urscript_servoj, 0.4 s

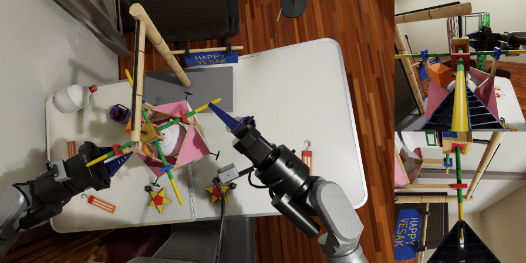R joints 8 -52 7 -123 19 -23 -118, 392 -139 417, 62 77 15, -16 -6 98, 8. L joints 11 60 -10 -130 -37 -28 7, 303 76 367, 42 -91 0, -91 -42 -1, 14. Camera 284 -201 903, 11 19 -98, 0 -98 -19
servoj([0.1368, -0.9018, 0.1194, -2.1509, 0.3276, -0.4090, -2.0631]) # right
rq_move(236) # right
servoj([0.1993, 1.0478, -0.1822, -2.2748, -0.6539, -0.4954, 0.1159]) # left
rq_move(221) # left

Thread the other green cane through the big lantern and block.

servoj([0.1368, -0.8996, 0.1233, -2.1535, 0.3298, -0.4066, -2.0655]) # right
rq_move(243) # right
servoj([0.1987, 1.0391, -0.1875, -2.2660, -0.6560, -0.5016, 0.1236]) # left
rq_move(255) # left
